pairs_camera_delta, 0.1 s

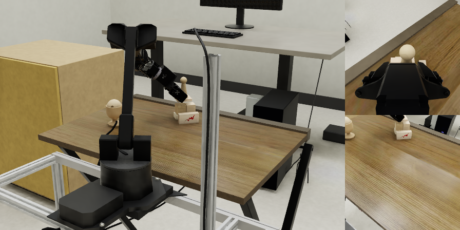R 22 -62 1288, 72 58 39, 24 32 -92, 45. Camera 449, 0 -94 -33

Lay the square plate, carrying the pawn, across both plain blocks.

position x=+4 y=+6 z=+4 rotation rx=+0.2 ry=+0.0 rz=-0.5 grip=-11
